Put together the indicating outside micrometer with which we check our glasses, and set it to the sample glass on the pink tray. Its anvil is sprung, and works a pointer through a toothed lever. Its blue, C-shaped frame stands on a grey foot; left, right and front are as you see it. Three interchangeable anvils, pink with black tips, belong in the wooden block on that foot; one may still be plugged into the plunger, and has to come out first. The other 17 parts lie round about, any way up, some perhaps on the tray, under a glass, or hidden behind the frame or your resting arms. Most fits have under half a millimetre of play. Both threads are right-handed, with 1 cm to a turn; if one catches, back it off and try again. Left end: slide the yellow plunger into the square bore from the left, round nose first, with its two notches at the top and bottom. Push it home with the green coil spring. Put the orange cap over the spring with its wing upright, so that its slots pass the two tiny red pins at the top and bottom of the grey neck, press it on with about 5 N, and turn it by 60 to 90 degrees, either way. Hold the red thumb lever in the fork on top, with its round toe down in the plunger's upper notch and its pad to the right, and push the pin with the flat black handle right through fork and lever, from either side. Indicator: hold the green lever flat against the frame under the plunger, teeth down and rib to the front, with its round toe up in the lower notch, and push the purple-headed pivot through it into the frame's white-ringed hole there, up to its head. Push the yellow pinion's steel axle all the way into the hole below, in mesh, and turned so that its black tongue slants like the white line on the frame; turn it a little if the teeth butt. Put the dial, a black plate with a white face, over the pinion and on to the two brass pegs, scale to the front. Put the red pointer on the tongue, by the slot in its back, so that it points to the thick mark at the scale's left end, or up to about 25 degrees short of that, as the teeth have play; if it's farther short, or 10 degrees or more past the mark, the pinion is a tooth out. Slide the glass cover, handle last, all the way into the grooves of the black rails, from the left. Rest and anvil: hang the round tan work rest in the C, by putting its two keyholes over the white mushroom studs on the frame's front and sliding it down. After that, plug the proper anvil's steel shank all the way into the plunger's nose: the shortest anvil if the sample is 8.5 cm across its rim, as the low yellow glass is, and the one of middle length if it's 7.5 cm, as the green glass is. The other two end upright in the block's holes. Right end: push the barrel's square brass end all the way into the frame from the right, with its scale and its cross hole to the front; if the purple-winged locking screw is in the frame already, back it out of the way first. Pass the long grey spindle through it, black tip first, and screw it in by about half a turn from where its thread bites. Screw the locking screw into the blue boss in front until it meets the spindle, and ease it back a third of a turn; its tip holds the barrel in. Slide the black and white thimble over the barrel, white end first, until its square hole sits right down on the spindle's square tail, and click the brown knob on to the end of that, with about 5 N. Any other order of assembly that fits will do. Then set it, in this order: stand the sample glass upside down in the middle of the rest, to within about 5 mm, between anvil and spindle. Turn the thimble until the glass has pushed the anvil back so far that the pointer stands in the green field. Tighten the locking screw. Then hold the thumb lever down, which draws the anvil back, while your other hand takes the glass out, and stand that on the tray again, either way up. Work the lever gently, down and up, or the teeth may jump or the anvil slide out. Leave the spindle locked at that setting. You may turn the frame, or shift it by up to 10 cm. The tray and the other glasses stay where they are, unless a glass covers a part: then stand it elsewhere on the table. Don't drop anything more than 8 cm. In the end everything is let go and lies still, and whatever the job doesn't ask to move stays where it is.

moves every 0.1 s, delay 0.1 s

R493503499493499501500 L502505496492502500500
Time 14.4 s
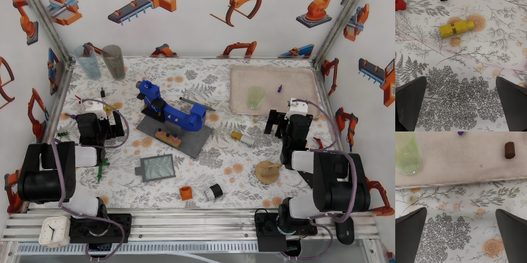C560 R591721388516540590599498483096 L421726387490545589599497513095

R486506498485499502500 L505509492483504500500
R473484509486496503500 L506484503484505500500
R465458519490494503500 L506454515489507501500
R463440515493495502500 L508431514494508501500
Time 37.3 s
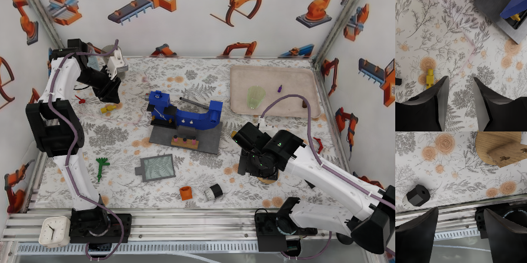C560 R554705329505595530598501480063 L435704401559577522546490412032

R515483526504493508500 L443537517508508506500
R516481524507490506500 L440540514509508506500
R519480524509489505500 L441539512511508505500
R525477529511491505500 L438541512512508504500
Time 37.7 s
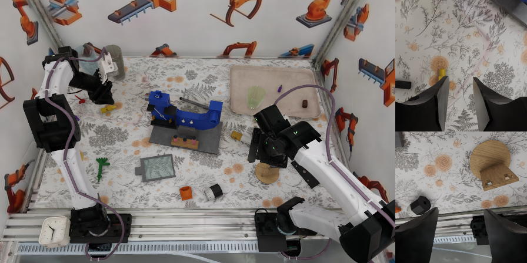C560 R560702339499594533598508480063 L427711405566571524540494409032

R519479523510492504500 L443537508510506505500
R519479520511491502500 L447535503505504507500
R523478519513491501500 L452531498501502509500
R531475523515493500500 L451532495498499509500
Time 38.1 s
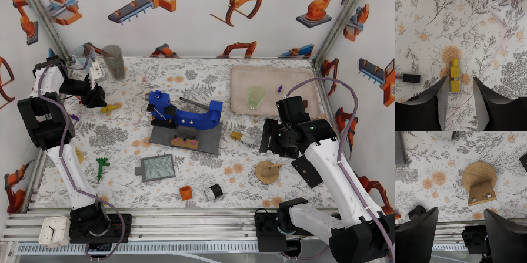C560 R569699346496592540598512483063 L418718408570565528538498408032

R524476519514493500500 L456532493497499509500
R524475518514492498500 L458528492497499510500
R527474516515492496500 L463524493498501510500
R534472516516494494500 L467523493498501510500
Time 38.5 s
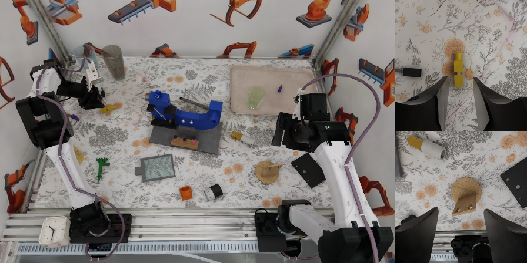C560 R579695351497587549598512485063 L415721408570565529540498408032

R527473514515493494500 L467523493498502510500
R523475512514493494500 L467523493497501510500
R520477509513493494500 L470520493497501510500
R520477508512495494500 L477514492497502510500
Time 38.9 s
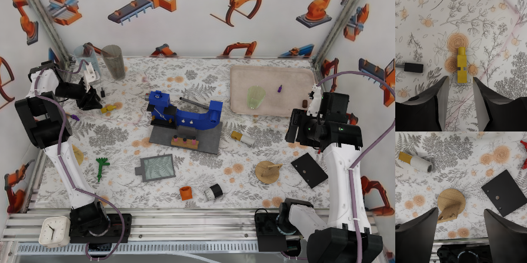C560 R590691354501582558599508487063 L410724408569566530541499409032

R516478507511495494500 L487508492497503509500
R513479507510495495500 L494505493497502507500
R511480506509496495500 L497505493496501504500
R510480506509497496500 L499504494497500502500
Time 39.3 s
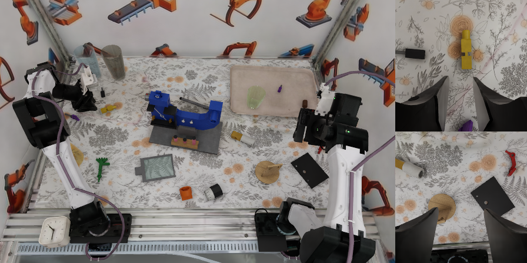C560 R594689355504579561599505488063 L407725407565570529539501408032

R509480506509497496500 L501502496
R509481505509497496500 L502501498
R509481505509497496500 L502500498
R507482505508497497500 L502500498
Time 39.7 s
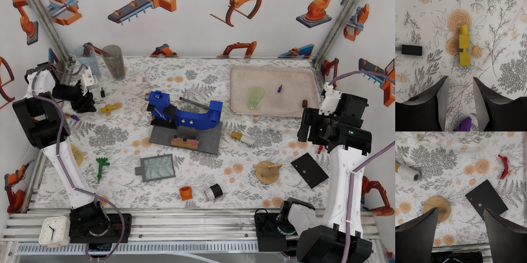C560 R597687355506577564599502488063 L406726407564572528539501408032

R504483505507497497500 L502500498
R502484505506497498500 L502500498
R501485505506498498500
R501485504506498498500 L501498501
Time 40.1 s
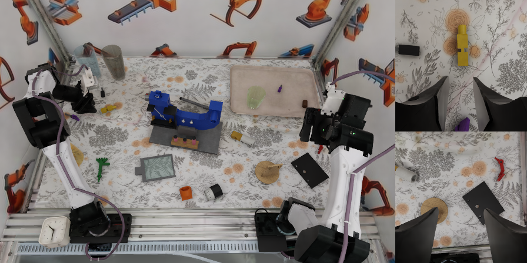C560 R598687355506576565599501489063 L406727406564572527539500408032

R501486504506498499500 L500497501
R501487503505498499500 L500497501
R500491502504499499500 L500497501
R499496501 L501497502
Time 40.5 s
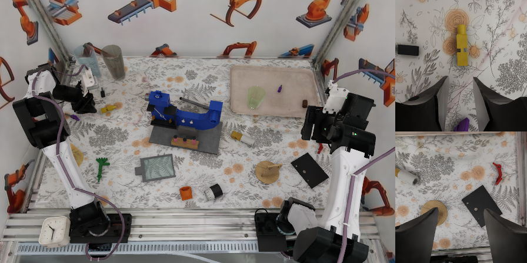C560 R599684356506573568600501490063 L406727406564572527539499408032

L501497502
L500497502
R500502500 L500497502
R499502500 L500497502
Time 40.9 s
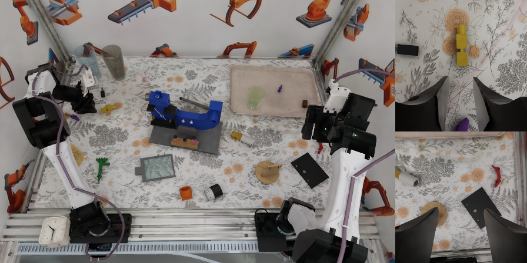C560 R599683356506572569600500491063 L407727406565571527540499408032

R500502500 L500497502
R500502500 L500498502
R500502500 L500498502
R500502500 L500498502
R500502500 L500498502
R500502500 L500498502
R500502500 L499501507503499501500
R500502500 L499503512505497502500
R500502500 L502509513506496502500
R500502500 L506512511506496502500
R500502499 L509509507504498502500
R500502499 L510504506504500502500
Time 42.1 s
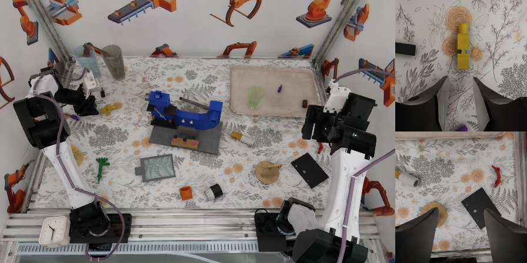C560 R599682356506572569600500491063 L408732406564571529543498410032

R501502500 L508500505503501502500
R500502499 L505499504503501502500
R500502499 L504500505503502501500
L505502505502502501500
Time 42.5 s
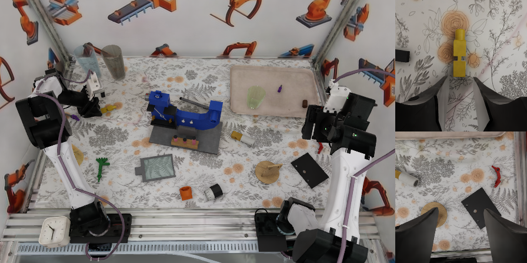C560 R599682356506572569600500491063 L410733406564571529543499410032

R500502499 L506504506502502501500
L507506506501503501500
R501502499 L507508506
L505508506
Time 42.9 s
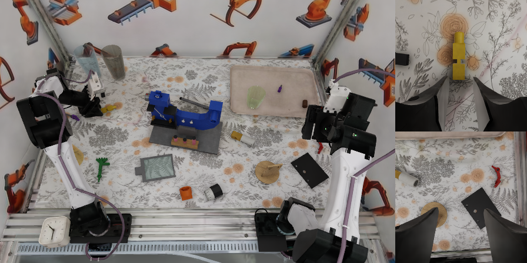C560 R599683356506572569600500491063 L411733406564571529542499409032

L503508505
L502508505
L501507505
L501508505
L501508505
L501507505
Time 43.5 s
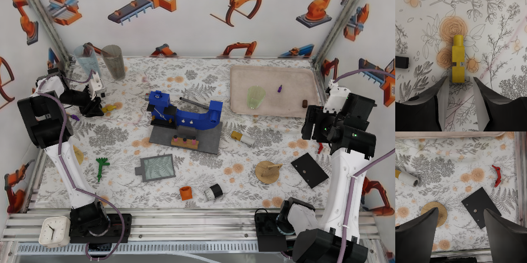C560 R599683356506572569600500491063 L412733407564571529541499409032

L501507504
L500507502
L499505501
L499502501
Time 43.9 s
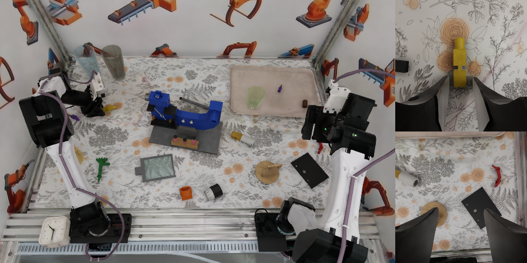C560 R599683356506572569600500491063 L412735407564571528541500409032

hold
hold
L499501500500500500468
L499501499500500500468
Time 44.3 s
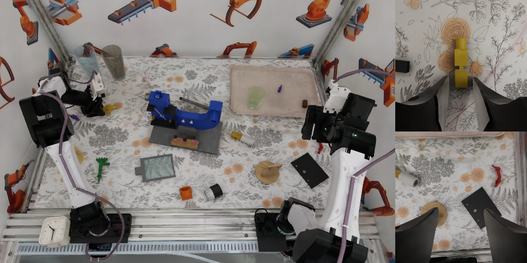C560 R599683356506572569600500491063 L412735408564571529541500409016

L499501499500500500484
L499501499500500500485
L499501499500500500485
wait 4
L500494497498500500490
L501487494497500499490
L504474498505502501490
L507463500512504502490
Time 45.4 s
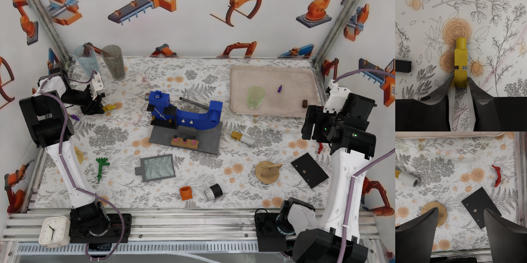C560 R599683356506572569600500491063 L412734408564571529541500409016

L513456498520506503490
L518448498527507504490
L520445504533508504490
L520447510536510504490
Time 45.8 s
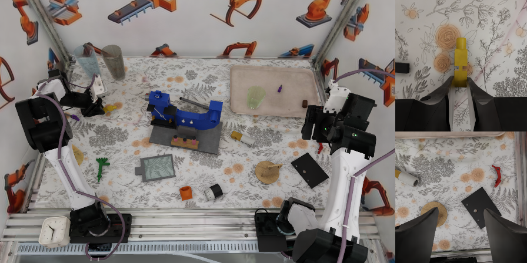C560 R599683356506572569600500491063 L415729404564569534537511408016

L520451511536510504490
L520453509536510504490
L523452505536510504490
L524448504537511504490
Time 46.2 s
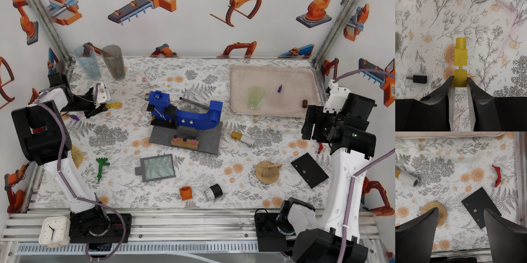C560 R599683356506572569600500491063 L420722403565561546530535411016

L524447503537511504490
L524446502537511505490
L524447500537510505490
L525447499537510505490
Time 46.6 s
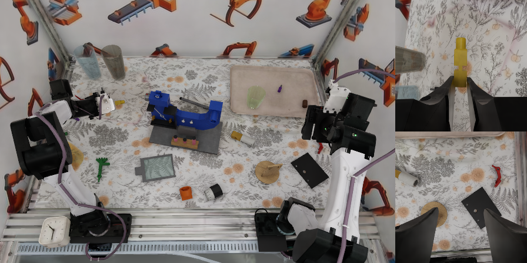C560 R599683356506572569600500491063 L426715401567549555521558422016

L524447498537510504490
L524446498538510504490
L524446496538510505490
L524445495538510505490
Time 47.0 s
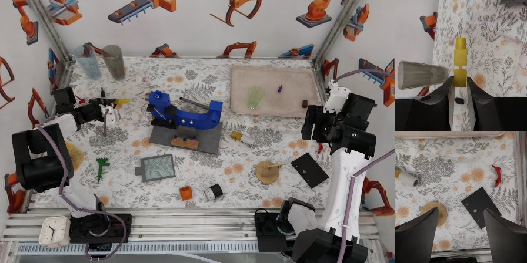C560 R599683356506572569600500491063 L433709398571536561514577438016

L524444493539510506490
L524443492539510506490
L525444490539510506490
L525443489539510505490
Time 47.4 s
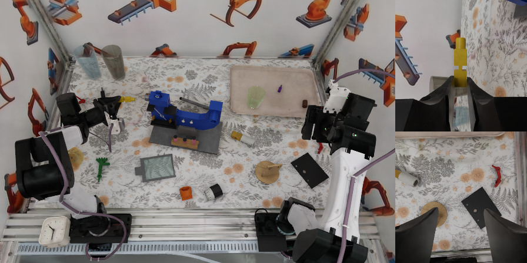C560 R599683356506572569600500491063 L439702396575522563507591460016

L521451489533508504490
L517458489527507503490
L513466490521505502490
L512473491517504502490
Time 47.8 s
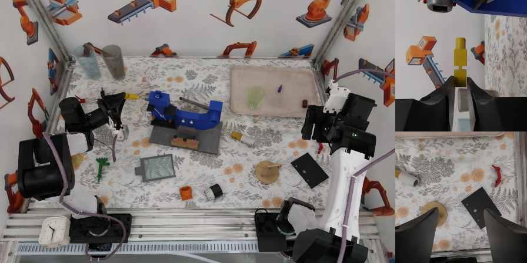C560 R599683356506572569600500491063 L445694394579509560501599483016

L512478490514504501490
L512482491513504501490
L510486492510503500490
L507488494507502500490
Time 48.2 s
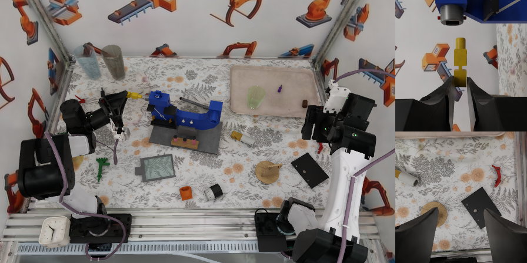C560 R599683356506572569600500491063 L447691393581504558499600494016

L505489495506501500490
L503489495505500500490
L503490495504500500490
L503492495503500499490
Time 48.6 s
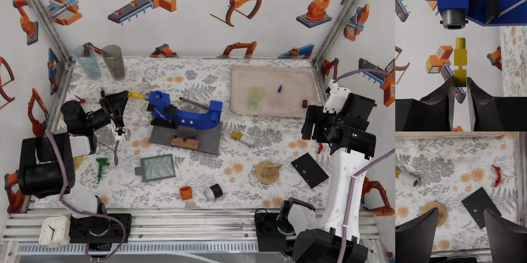C560 R599683356506572569600500491063 L448690392582503557499600497016

L503491496503500500490
L501491498503500500490
L500491499
L500492499
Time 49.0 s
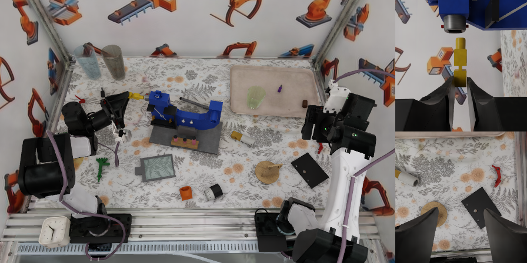C560 R599683356506572569600500491063 L449690392582502557499600498016

L500494499
L499498500
hold
L499502501
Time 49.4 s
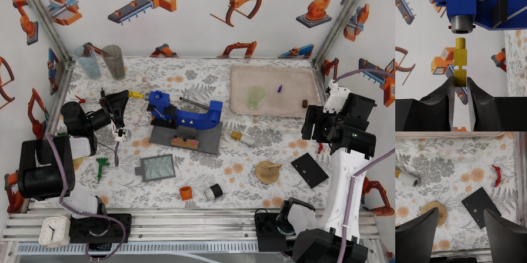C560 R599683356506572569600500491063 L449688391582501557499600500016

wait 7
L501499500500500498490
L503496500501501497490
L505500501500501497490
L507506502498500497490
L506509502497500498490
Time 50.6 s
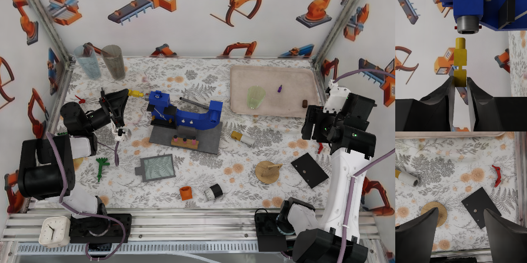C560 R599683356506572569600500491063 L449686391583498556501600502016

L507508501497500498490
L506506501
L509507500
L510507499
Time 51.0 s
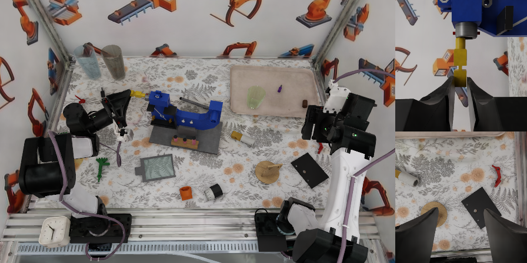C560 R599683356506572569600500491063 L451687391582498557502600501016

L511507499
L511506498498503500490
L510506497498504500490
L510506496498504500490
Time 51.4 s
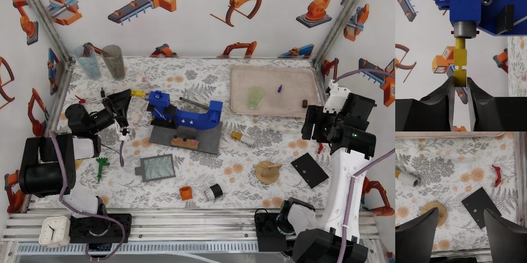C560 R599683356506572569600500491063 L451687392581498559502600501016

L510506496498504500490
L510506496498504500490
L510506496498505500490
L510505496498505500490
L509505496498505500490
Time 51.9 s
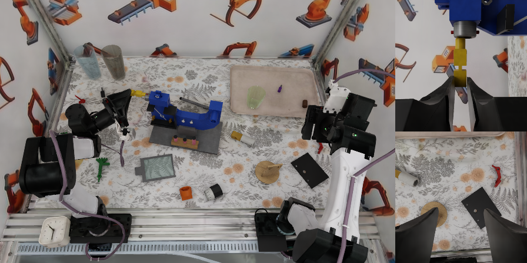C560 R599683356506572569600500491063 L451688392580498559502600501016

L509505496498505500490
L509504496498505500490
L509504495499505500490
L509503495499505500490
L509503495499505500490
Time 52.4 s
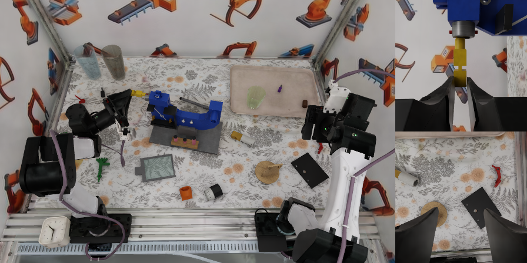C560 R599683356506572569600500491063 L451688392580498560503600500016

L508502495499505500490
L508502495499505500490
L508502495499505500490
L508502495499505500490
L509503495499505500490
L507504494498506500490
L505505493498507501490
L502504494498506501490
L501503495498505501490
L501503495498505500490
L501503495498505500490
L502503496498505500490
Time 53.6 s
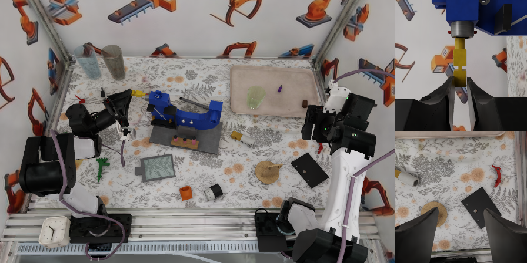C560 R599683356506572569600500491063 L451688392580498560502600500016

L502503496498504500490
L504503496498504500490
L506503495498504500490
L509503494498505500490
L511503493498505500490
L512503493498505500490
L512503493498505500490
L512503493498505500490
L512503493498505500490
L512503493498505500490
L512503493498505500490
L511503493498505500490
L512503493498505500490
L512503493498505500490
L512503493498505500490
L512503493498505500490
L512503493498505500490
L512503493498505500490
L512503493498505500490
L511504493498506500490
L511504492498506501490
L509504492498506501490
L507504492497506501490
L506504492497506500490
L504504492497506500490
L503502493498505500490
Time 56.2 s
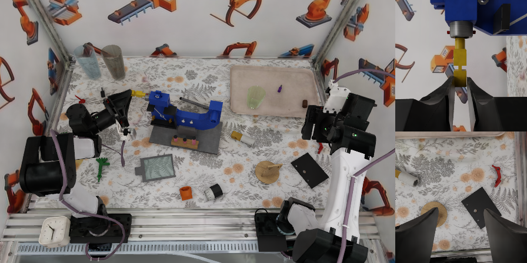C560 R599683356506572569600500491063 L451689392580498560502600500016

L502502493498505500490
L502502493498505500490
L503502493498505500490
L503501494498504500490
L503501494498504500490
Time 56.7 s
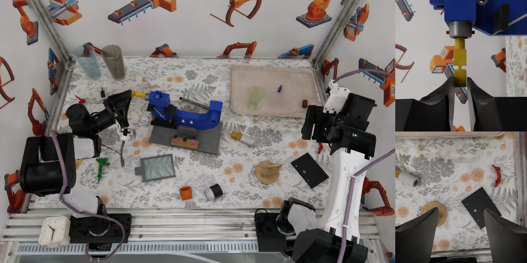C560 R599683356506572569600500491063 L451689392580499559502600500016

L505501494498504500490
L506500494499503500490
L508499495
L510498495
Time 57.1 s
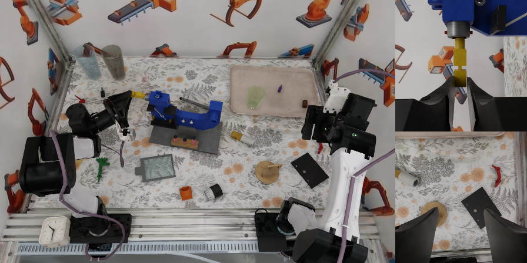C560 R599683356506572569600500491063 L451689392581499559502600498016

L512498494
L515499493500503500490
L518499492500503500490
L520498491500504500490
L519498492500505500490
L519498492500506500490
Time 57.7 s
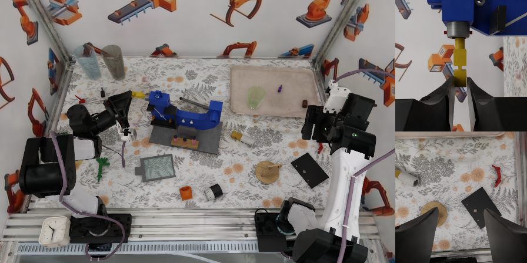C560 R599683356506572569600500491063 L451690392579500561502600498016

L519498492500506500490
L519498492500506500490
L519498492500506500490
L519498491500506500490
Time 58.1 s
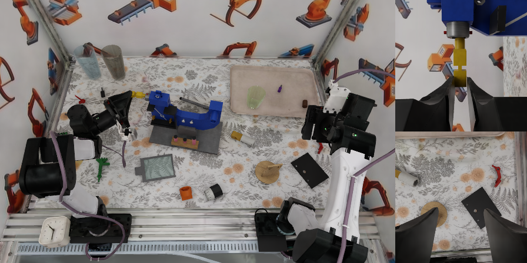C560 R599683356506572569600500491063 L451690392579500561502600498016

L519498491500506500490
L519498491500507500490
L519498491500507500490
L519498491501507500490
